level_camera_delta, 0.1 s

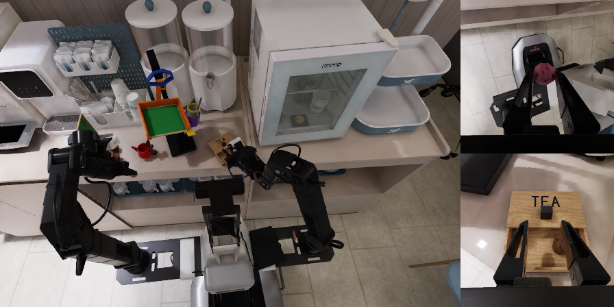R -21 863 542, -53 34 77, 82 0 57, 37. L -338 714 357, 34 89 32, 94 -32 -9, 24. Camera 917, -1 86 52, 100 2 0

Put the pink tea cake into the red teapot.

R500500500500500500501 L477511526510499505476
